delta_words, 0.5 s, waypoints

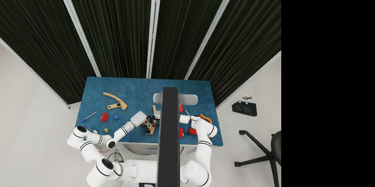R 111 1153 348, -46 66 -60, -85 -12 52, 27, tips -9 77 132, -8 127 138, -15 90 84, -33 89 79, -52 94 76. L 66 1079 338, 67 74 -9, 53 -39 76, 39, tips -7 62 136, -5 123 143, 6 84 87, 23 85 82, 42 91 79. Camera 1268, 1 88 48, 100 -1 0

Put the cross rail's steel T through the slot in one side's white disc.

R left 6 up 3 away 2 tipnear 3 tipleft 2 close 27t500499500i500500500 L right 11 down 7 near 2 cw 1 close 1
